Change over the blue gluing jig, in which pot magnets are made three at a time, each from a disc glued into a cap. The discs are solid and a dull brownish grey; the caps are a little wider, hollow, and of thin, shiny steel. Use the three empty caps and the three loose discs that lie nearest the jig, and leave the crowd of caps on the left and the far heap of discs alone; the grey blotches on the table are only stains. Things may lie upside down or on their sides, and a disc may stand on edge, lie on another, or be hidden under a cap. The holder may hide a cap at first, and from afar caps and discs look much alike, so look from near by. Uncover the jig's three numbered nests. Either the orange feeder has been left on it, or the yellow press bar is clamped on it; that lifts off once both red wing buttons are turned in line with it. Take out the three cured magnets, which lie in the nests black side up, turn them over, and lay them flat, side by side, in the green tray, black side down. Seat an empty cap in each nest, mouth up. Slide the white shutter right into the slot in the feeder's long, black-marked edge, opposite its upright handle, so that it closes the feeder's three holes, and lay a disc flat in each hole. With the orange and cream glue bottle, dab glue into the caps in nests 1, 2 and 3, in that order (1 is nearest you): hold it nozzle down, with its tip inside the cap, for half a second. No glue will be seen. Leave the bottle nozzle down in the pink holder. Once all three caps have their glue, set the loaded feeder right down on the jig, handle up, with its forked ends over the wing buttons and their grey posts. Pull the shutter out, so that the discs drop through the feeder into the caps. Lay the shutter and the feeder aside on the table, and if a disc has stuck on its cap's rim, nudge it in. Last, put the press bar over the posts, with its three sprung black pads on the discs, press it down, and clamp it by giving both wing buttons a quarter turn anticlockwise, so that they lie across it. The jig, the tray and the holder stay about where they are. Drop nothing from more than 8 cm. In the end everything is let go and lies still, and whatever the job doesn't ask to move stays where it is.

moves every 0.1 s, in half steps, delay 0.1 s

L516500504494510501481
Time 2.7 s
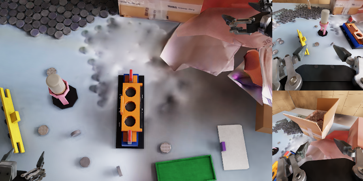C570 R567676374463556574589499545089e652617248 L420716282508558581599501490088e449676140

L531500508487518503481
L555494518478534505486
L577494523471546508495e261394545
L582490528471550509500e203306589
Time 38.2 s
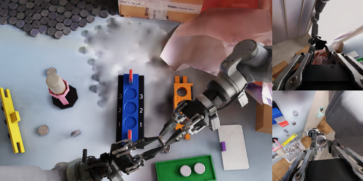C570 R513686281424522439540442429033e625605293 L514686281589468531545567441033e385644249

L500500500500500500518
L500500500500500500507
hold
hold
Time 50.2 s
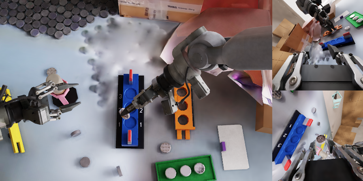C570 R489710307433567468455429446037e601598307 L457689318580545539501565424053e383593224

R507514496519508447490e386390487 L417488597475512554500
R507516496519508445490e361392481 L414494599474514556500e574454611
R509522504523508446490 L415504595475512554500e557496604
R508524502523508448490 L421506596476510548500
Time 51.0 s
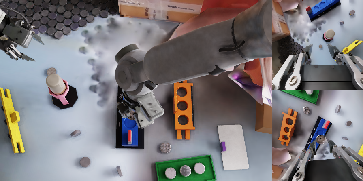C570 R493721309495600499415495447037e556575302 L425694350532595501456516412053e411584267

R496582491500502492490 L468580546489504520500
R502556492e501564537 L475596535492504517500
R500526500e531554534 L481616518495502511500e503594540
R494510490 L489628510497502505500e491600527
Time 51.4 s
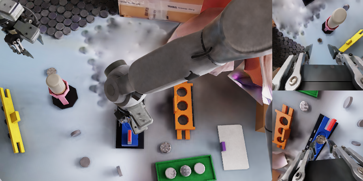C570 R494735309501600501415502448037e550587309 L418714359516599493451501413053e418603282

R491502494 L503626505
R496500499e534532521 L501620506498500501500
Re543542525 L497586503
R492502492 L497556503e501554504
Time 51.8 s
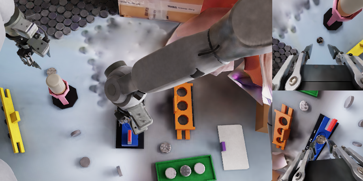C570 R493735309501600501415502448037e554592312 L418735360516598491452500412053e418618286

R493500494 L495522505e492530498
Re513514507 L505506505
Re513514507
R495500495
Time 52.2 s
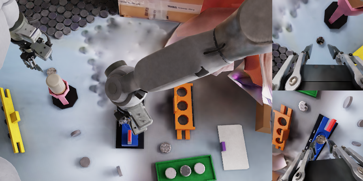C570 R493735309501600501415501448037e558596314 L417740360515598491452500412053e418624287

R497500497
hold
hold
R497510497 L501516496
R495522497 L504534493
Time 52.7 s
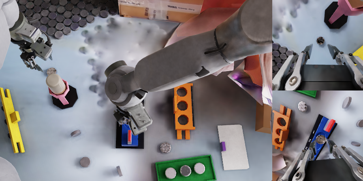C570 R492735308500600500415500448037e559598315 L417741361515599492452500412053e418625287

R497524497e519548517 L505542487
R501520496e528554519 L505542487
R496516493 L506534493
R495514495 L505528495e495528497
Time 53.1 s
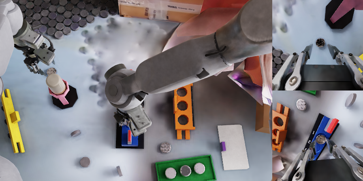C570 R493739308501600500415501448037e561604317 L418747359516598492452500412053e418628287

R498508500e513524507 L500516498e491520494
Re513520505 L508504500
hold
hold
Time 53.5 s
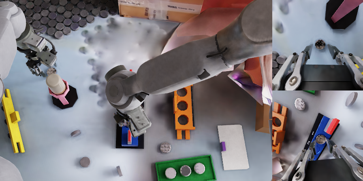C570 R492741308501600500415501448037e562608318 L419750358515598491452500412053e418631287

hold
hold
R498498500500498500514 L500500500500500500460
R498498500500498500514 L500500500500500500460
R498500500500500500512e514516503 L500500500500500500460
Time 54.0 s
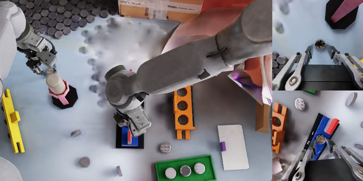C570 R492740308501600500415501447045e563608318 L419750358515598491452500412038e418631287

R500500500500500500505e514516503 L500500500500500500463
L500482500500500500463
L500462500500500500463
L501454502
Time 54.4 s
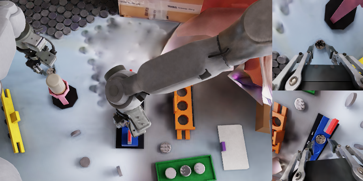C570 R492740308500600500415500447049e564611318 L418747358515598491452499412038e417629286

Re521528505 L504458501
Re521528505 L504478499e486492490
R497502495 L502492500e489504493
L506502499
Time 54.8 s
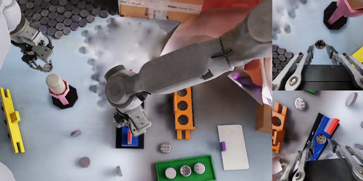C570 R492740308501600500415501447050e566613319 L418741359515599492452500412038e415625285

L502502499
hold
hold
R500474500 L500478498
R500448500 L503452497
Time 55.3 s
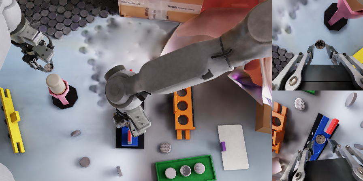C570 R492740308501600500415501447050e567613319 L419741358515598491452500412038e414624284

R487430503484512506500 L506408499505500497490
R479426503466524512500 L509380498505502495490
R471430518459534517500 L509370496505502495490
R469436519455538518500 L511374497505502495490
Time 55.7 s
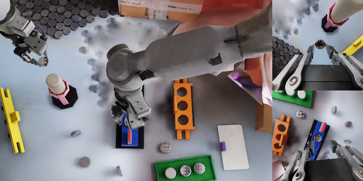C570 R489725306493597478409485461050e574610318 L419719357517598494452503412038e408611277

R469440519451540515500 L518392486511502490490e458444445
R471442520449538514500 L523406481516502485490e445452429
R471442520451538515500 L533426467520504478490
R473444518451540515500 L540438462524506477490
